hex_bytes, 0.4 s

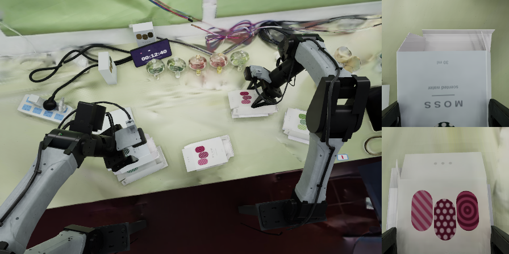R 218 762 367, -58 78 -25, -6 26 96, 77. L -184 709 165, 41 90 15, 40 -3 -92, 73. Camera 809, 0 95 32, 100 0 0

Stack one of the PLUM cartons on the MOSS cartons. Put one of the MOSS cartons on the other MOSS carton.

8008008008008008003CC7B38C78987FA7FB7FF441
